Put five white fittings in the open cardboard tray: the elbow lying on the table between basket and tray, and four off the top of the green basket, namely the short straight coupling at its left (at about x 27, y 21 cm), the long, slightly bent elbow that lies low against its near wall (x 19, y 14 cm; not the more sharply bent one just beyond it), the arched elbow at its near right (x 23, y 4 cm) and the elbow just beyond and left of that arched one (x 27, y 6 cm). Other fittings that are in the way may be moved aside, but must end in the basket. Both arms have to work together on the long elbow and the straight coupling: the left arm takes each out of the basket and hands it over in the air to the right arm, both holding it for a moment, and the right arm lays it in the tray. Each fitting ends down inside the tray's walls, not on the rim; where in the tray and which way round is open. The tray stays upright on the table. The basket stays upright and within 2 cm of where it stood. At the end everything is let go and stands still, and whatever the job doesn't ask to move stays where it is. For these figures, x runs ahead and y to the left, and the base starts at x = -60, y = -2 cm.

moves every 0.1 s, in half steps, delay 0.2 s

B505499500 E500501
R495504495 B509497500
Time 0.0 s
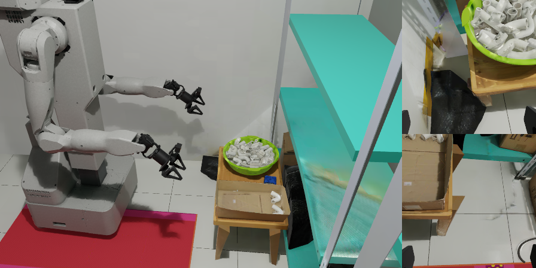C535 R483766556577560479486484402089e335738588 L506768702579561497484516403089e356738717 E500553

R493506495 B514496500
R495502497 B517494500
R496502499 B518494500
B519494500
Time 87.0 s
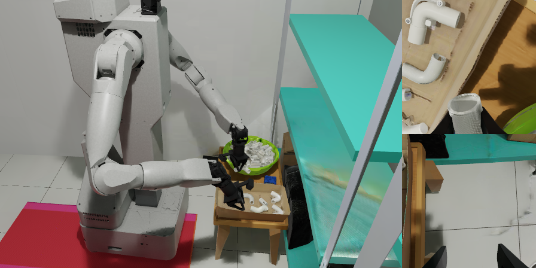C535 R548784523557582492486499401039e419713489 L550803604501599489461511591019e492718698 E500553

L489504425500482502490
L489502439498488502490
L487500435498488500490
L490500433500484500490
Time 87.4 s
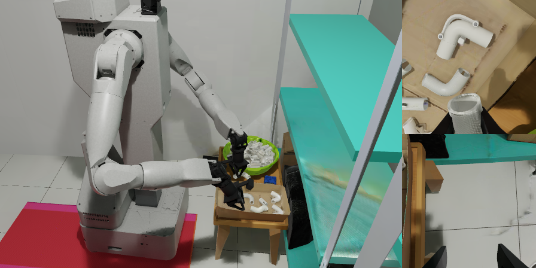C535 R548784523557582492486499401039e419713489 L548803592502599488452511587019e492721688 E500553

L491504424500482500490
L489500439498490500490
L488512441498490500490
L489526439500484500490
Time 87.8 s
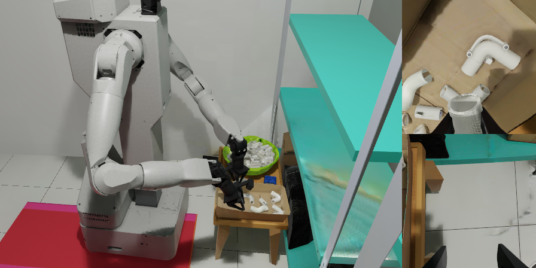C535 R548784523557582492486499401039e419713489 L547804580503599488443511581019e491724677 E500553

L491538439502480500490
L487552449500490502490
L489564467
L494570485
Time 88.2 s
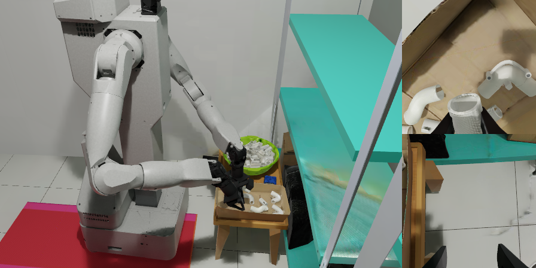C535 R548784523557582492486499401039e419713489 L547809571504599489434511575019e490725666 E500553

L493576497
L494578501
L492576501
L491558493
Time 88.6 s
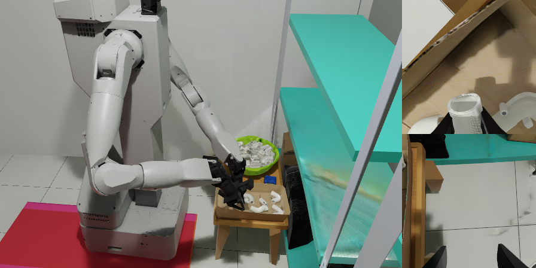C535 R548784523557582492486499401039e419713489 L547822567504599488434511574019e488726656 E500553

L491544491
L495522491500502500515
L497506494500502500515
L500500498500502498513
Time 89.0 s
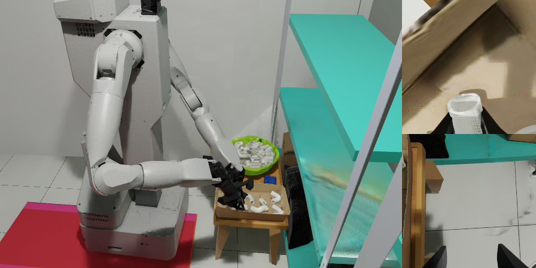C535 R548784523557582492486499401039e419713489 L546834568503599489434510574019e486726649 E500553

hold
hold
hold
hold
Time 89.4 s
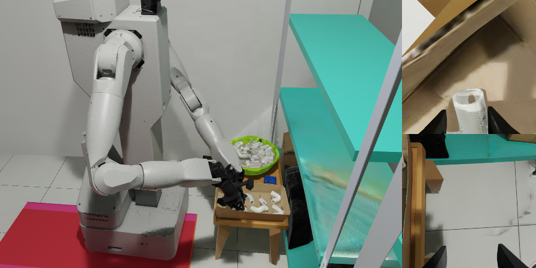C535 R548784523557582492486499401039e419713489 L545834567504599489434511575032e486726648 E500553

L498472500
L500446502
L503410506
L505396518
L510386529
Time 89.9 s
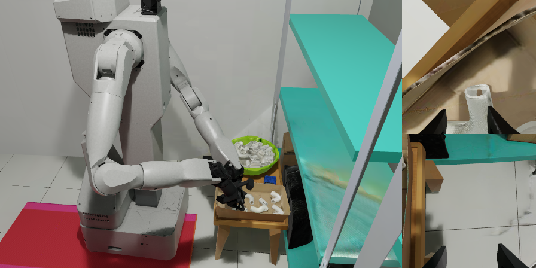C535 R548784523557582492486499401039e419713489 L544826565504599488435512575032e487726653 E500553

L511388533
L511408563
L517422589
L518452600
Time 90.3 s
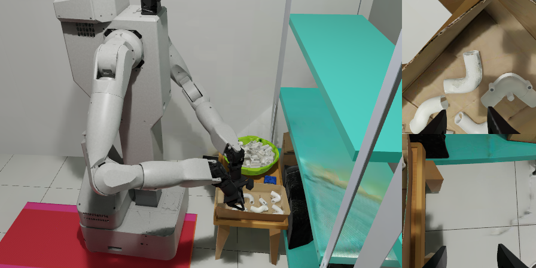C535 R548784523557582492486499401039e419713489 L544805569504599488436512576032e489726667 E500553

L518476596
L509484579
L500490555
L498490543
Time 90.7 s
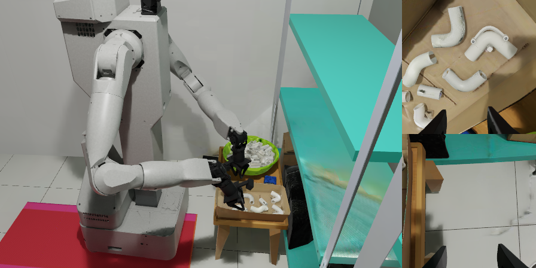C535 R548784523557582492486499401039e419713489 L550795586506599488435513575032e490723683 E500553

L499488536
L499490536
L503494538
L503496532
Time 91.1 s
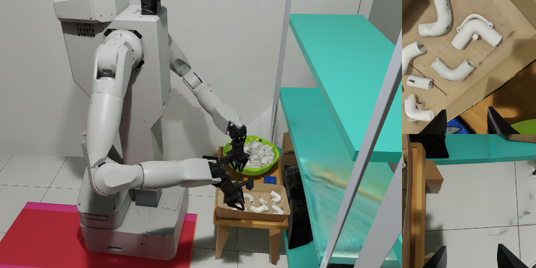C535 R548784523557582492486499401039e419713489 L549792593505599488435513575032e489722691 E500553

L499496524
L498494516
L498496516
L499496518
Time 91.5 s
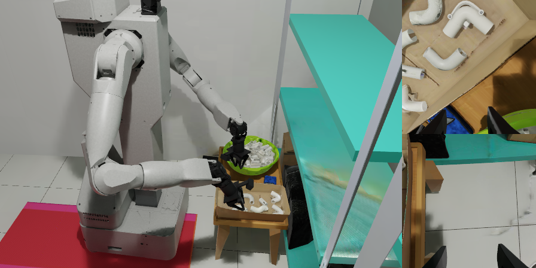C535 R548784523557582492486499401039e419713489 L550791598505599488435512575032e489721695 E500553

L499498518
L498498514
L497500508
L496500503
